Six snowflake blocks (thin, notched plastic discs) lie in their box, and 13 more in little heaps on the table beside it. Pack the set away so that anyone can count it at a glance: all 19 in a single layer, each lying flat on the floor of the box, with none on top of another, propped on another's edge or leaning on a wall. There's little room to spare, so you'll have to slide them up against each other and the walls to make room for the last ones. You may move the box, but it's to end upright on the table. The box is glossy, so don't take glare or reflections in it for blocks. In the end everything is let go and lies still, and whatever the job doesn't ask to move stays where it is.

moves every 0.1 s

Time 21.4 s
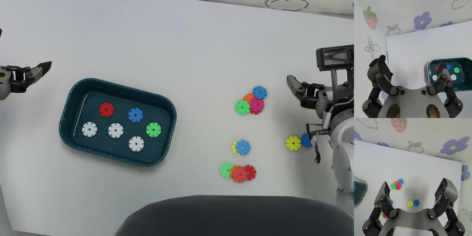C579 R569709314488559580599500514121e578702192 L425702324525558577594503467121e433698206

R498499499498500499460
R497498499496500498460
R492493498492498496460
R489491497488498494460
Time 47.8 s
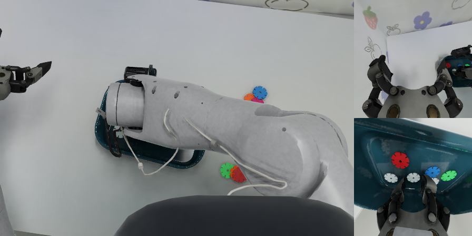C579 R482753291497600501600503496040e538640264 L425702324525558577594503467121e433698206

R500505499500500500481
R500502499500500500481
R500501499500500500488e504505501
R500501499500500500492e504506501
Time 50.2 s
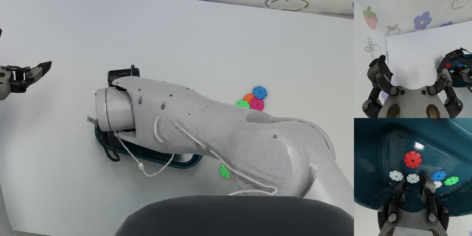C579 R478753291497600502599502514034e535642263 L425702324525558577594503467121e433698206

R498491510505500501500e509501505
R496494512506501502500
R496497510506501502507
R497498510505500501507
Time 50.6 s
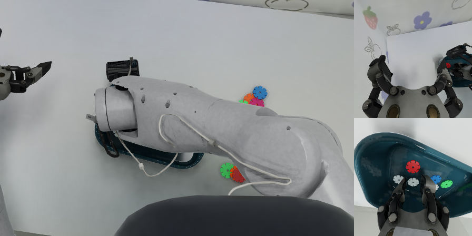C579 R477751297496599511599503514038e538642264 L425702324525558577594503467121e433698206

R498499508504500501500
R498499508504500501500
R498500506503500501500
R498500504502500501500
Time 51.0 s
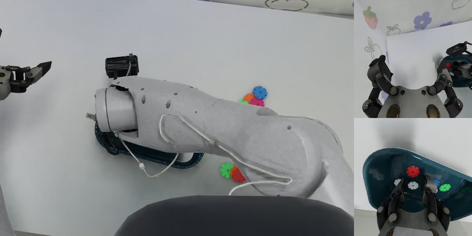C579 R476751300495598517599503514040e538642264 L425702324525558577594503467121e433698206

R498500505502500501500
R498499506503500500500
R498500506503500500500
R498501504503500501500e503507500
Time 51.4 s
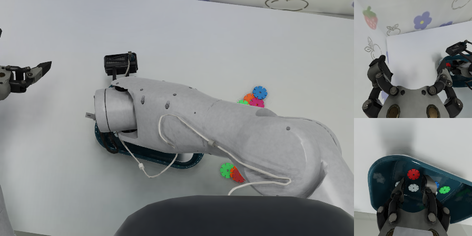C579 R476750303495598521599502515040e538643264 L425702324525558577594503467121e433698206

R499502503e504506501
R499501498
hold
hold
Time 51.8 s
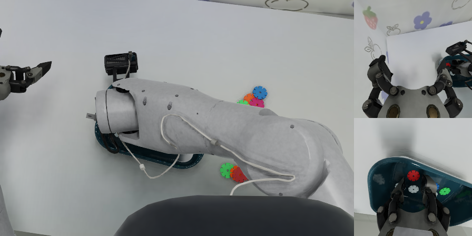C579 R476751303494597522599503515040e539644264 L425702324525558577594503467121e433698206

hold
R500504499
R500508499
R501510500
R501509501
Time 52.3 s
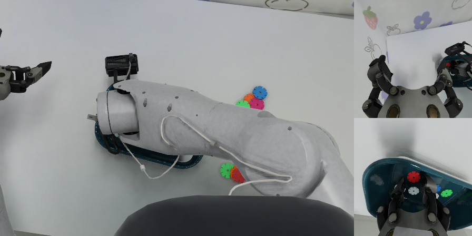C579 R476753303494597522599503514040e538646263 L425702324525558577594503467121e433698206

R500505500500500499481
R500502500499500499481
R500501499499500500488
R501501501500500500492
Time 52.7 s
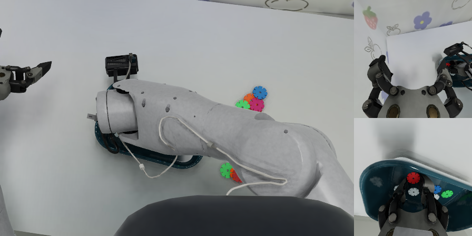C579 R476754303494598521599503514030e538646263 L425702324525558577594503467121e433698206

R500498499500499500492
R500495498500497500492
R500495497500492500490
R499496497499489500490e506496504
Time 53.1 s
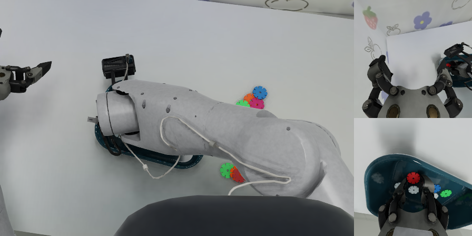C579 R475753302493598520597503522030e538645264 L425702324525558577594503467121e433698206

R501499496499486499490e506498503
R499500494498485501490
R500501494499486500490
R502502498500488499490
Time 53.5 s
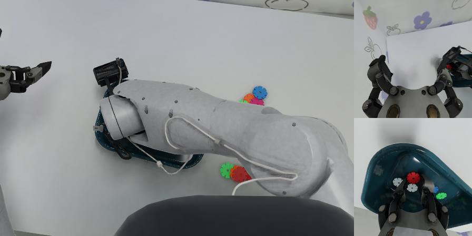C579 R475753299488598517591504541030e540643264 L425702324525558577594503467121e433698206

R501503498500491500490e505505501
R501504498500495500490e507509501
R500504496
R500502497
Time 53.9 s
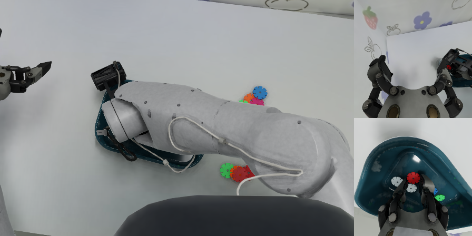C579 R475754299487598516588504547029e542645265 L425702324525558577594503467121e433698206

hold
hold
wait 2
R500500500500499500514
hold
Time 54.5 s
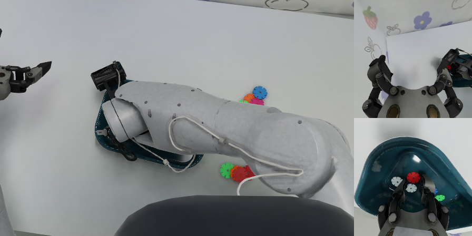C579 R475754299487598516588504547036e542645265 L425702324525558577594503467121e433698206

hold
R500499500500500500492
R500493500500501500491e507503502
R500488500499502500494e509500504
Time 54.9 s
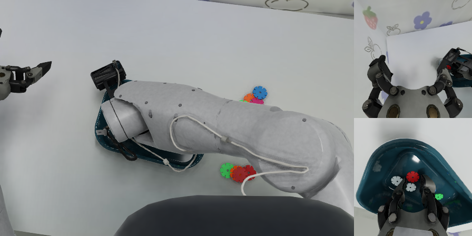C579 R475752299488598516588503547034e543644265 L425702324525558577594503467121e433698206

R499473498497505501506
R500460500498508501507
R507454502498511501505
R516457500497512501500
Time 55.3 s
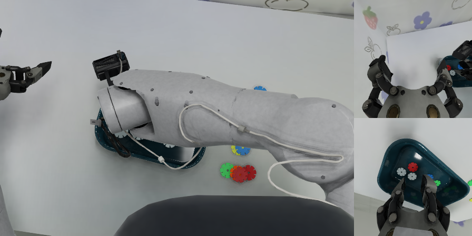C579 R477738298489599513594505535040e550638268 L425702324525558577594503467121e433698206

R526472500498511501500e535488509
R531485499498510501500e538495507
R535495496497509501500
R535498496498508500500
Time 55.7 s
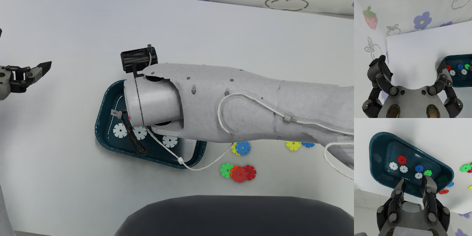C579 R490732297490599512597507522040e564635270 L425702324525558577594503467121e433698206

R536499496498508500500
R535500495497508501500
R536500495497509500500e529489499
R536500496498509500500e526485498
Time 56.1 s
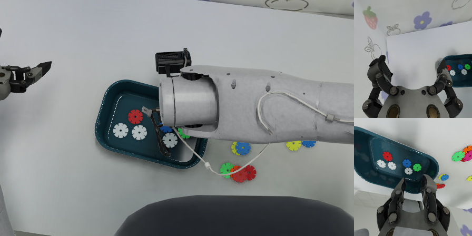C579 R503732294491599510599508510040e576633269 L425702324525558577594503467121e433698206

R537500498499508499500
R539501497499508499500
R538501496498508499500
R538500495498508499500
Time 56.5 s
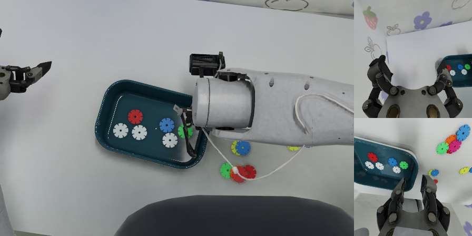C579 R517732292492599509600508499040e588631267 L425702324525558577594503467121e433698206

R537500497498508500500
R537500496498508500500
R538501496499509499500e524486490
R537501495498509499500e521483490
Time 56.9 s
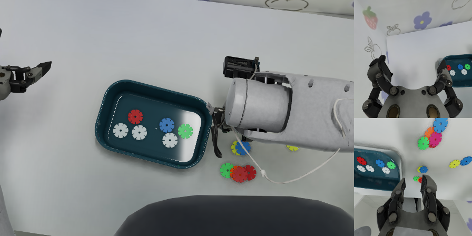C579 R531732289493600507599508487040e598628262 L425702324525558577594503467121e433698206

R539501497499508498500
R538502497499509499500
R536507495498509499500
R536510496498509499500e515491490
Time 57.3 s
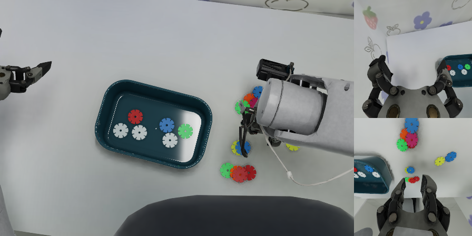C579 R545733288495600505597506475040e607626257 L425702324525558577594503467121e433698206

R534514495498509499500e510491492
R535516497499509498500
R530518496498508499500
R526519496498508499500
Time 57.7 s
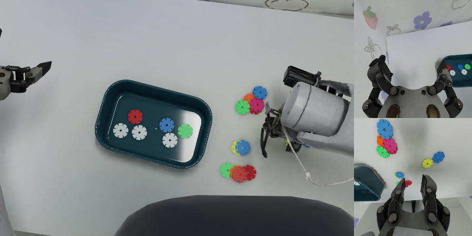C579 R557739286496600504593505464040e611625254 L425702324525558577594503467121e433698206

R522518497499506499500e498496501
R518516497499505499500e495493503
R517512500499504498500
R513510500500504499500
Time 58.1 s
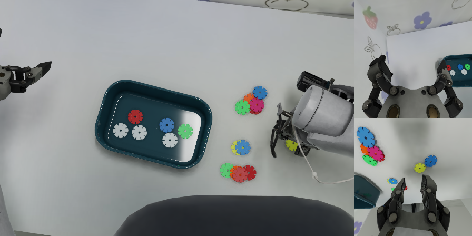C579 R563745285497600503591504458040e610624254 L425702324525558577594503467121e433698206

R511509498
R509509498499502499500e494496504
R507508500e491494506
R507506501500501499500
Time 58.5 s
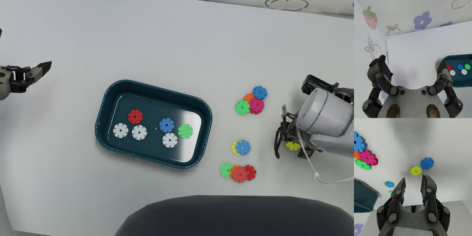C579 R565748284497600503590504456040e609624255 L425702324525558577594503467121e433698206

R505503501
R504504500
R505506500e494498504
R504505499e493497504
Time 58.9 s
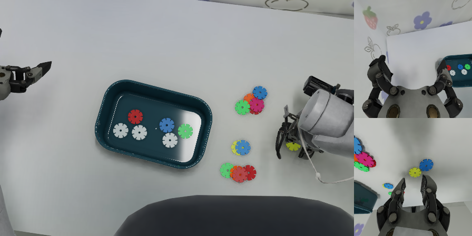C579 R566750284497600502589504455040e609624256 L425702324525558577594503467121e433698206

R504504500500501499500
R503505502
R503504501
R502502500
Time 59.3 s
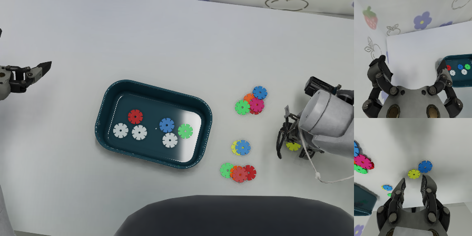C579 R567751284497600503589504455040e608624256 L425702324525558577594503467121e433698206

hold
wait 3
R501504500
R501507500
R501508500
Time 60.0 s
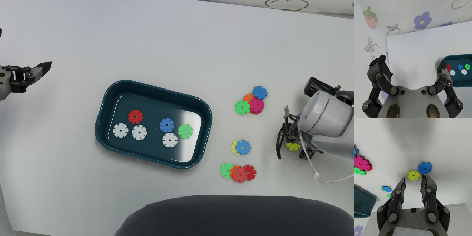C579 R567753284497600503589504454040e607625257 L425702324525558577594503467121e433698206

R501506501
R500506500
R500506500
R500507500
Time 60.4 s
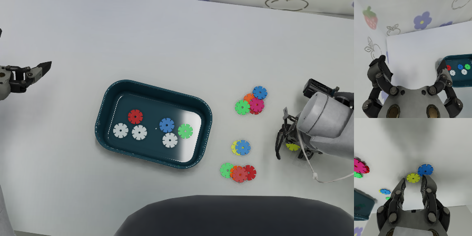C579 R567755284497600502589503454040e607627257 L425702324525558577594503467121e433698206

R500504501
R500503500
R501503500
R501503500
R500503500
R500503500
R501503500
R501503500
R501502500500500500480
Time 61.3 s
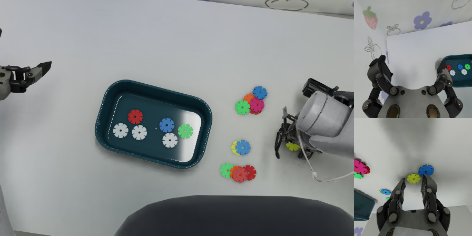C579 R567755285497600502589503454038e606627258 L425702324525558577594503467121e433698206

R501501500500500500480
R500500500
R500500500500500500506
R500500500500500500506
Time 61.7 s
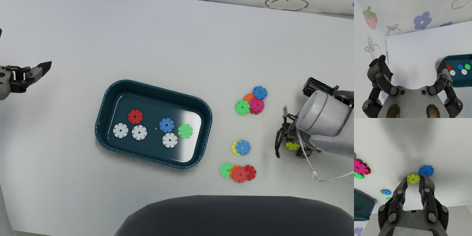C579 R567755285497600503589503454032e606627258 L425702324525558577594503467121e433698206

hold
hold
hold
R500496500500500500505
R500492500500500500505
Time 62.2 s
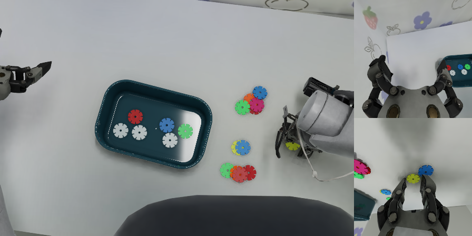C579 R567754285498600503589503454038e607626257 L425702324525558577594503467121e433698206

R500484500
R500478499
R499481500
R499486501
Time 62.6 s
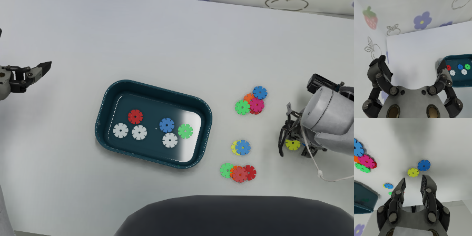C579 R567747285498600503589503454039e608622256 L425702324525558577594503467121e433698206

R499493500
R499497500
hold
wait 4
R500497500
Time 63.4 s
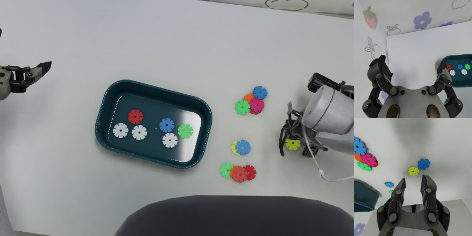C579 R567746285498600503589503454039e609621255 L425702324525558577594503467121e433698206

R500495499
R500500500
R500507500
R500509500e492502506
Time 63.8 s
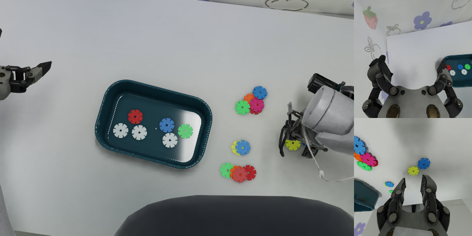C579 R567747284497600502589504454039e609621255 L425702324525558577594503467121e433698206

R500508500e492501506
R502505501
R501505501
R501507500
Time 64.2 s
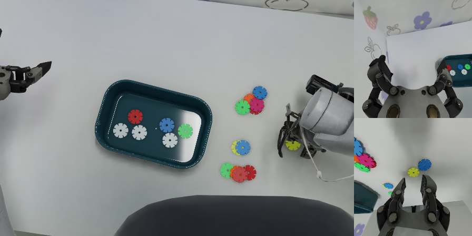C579 R567749284497600502589504454039e607621257 L425702324525558577594503467121e433698206

R501505500
R501505501
R501506502
R501505501
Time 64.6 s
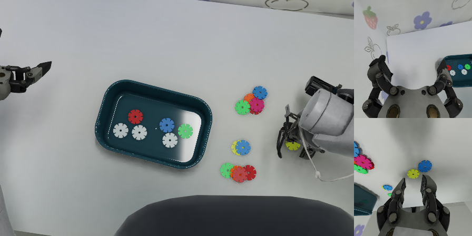C579 R567751284497600502589503454039e606623257 L425702324525558577594503467121e433698206

R500502501
hold
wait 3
R500504501
R500507501
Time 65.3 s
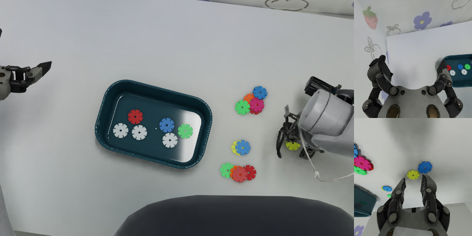C579 R567752284498600502589503454039e606623257 L425702324525558577594503467121e433698206

R500508501
R500506501
R499505501
R499506500
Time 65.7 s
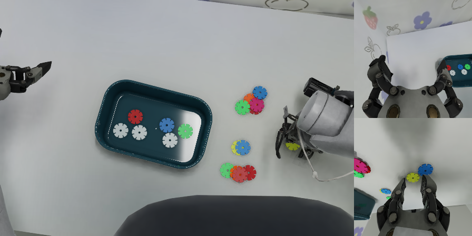C579 R567754284498600502589503454039e605625258 L425702324525558577594503467121e433698206

R499506501
R499504500
R500502500
R501502499
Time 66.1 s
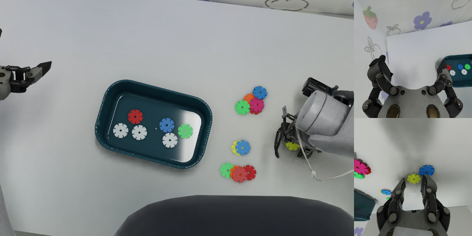C579 R567755285498600503589503454041e605626258 L425702324525558577594503467121e433698206

R501502499
R501502499
R501502499
R501502499
R501502499
R501502499500500500481
R501501499500500500481
R500501499499500500487
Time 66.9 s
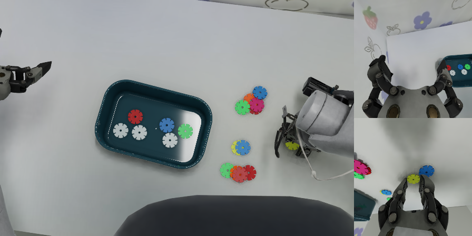C579 R567755285498600503589503454030e605626258 L425702324525558577594503467121e433698206

R500501498499500500492
R500496498500500500492
R500491498500500500492
R500479499
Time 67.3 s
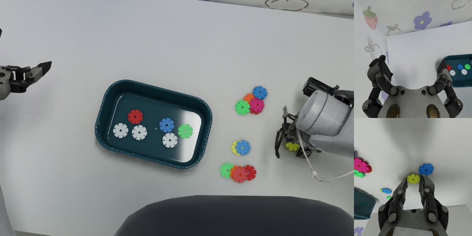C579 R567753285498600502589503454030e606624258 L425702324525558577594503467121e433698206

R501471500
R500480501
R500492501
R500499499
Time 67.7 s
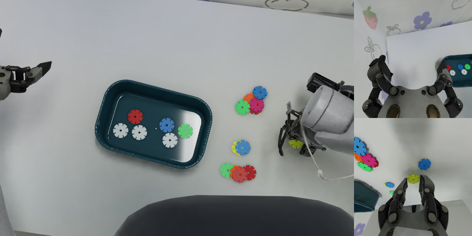C579 R567747285497600503589503454030e607620256 L425702324525558577594503467121e433698206

R500499499
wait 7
R496495500
R491491500500499500490
R476481504501497502490
R464474507501497503490
